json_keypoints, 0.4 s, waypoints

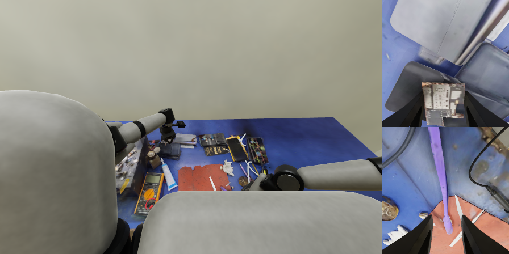R 213 -141 67, 13 11 -98, -63 78 0, 30. L 546 199 47, 0 -1 -100, -89 -47 0, 42. Base. Camera 65 61 659, 69 1 -72, 0 -100 -1
{"right": {"points": [196.8, -154.6, 184.8, 228.5, -160.4, 66.6, 197.3, -121.8, 66.7]}, "left": {"points": [546.4, 199.3, 166.6, 519.0, 184.2, 46.7, 574.0, 213.1, 46.6]}, "base": [0.0, 0.0, 0.000]}

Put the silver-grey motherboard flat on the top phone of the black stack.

{"right": {"points": [196.9, -155.1, 184.5, 228.8, -161.2, 66.3, 197.4, -122.8, 66.3]}, "left": {"points": [547.7, 197.7, 168.2, 524.8, 184.7, 48.2, 571.0, 208.7, 48.1]}}
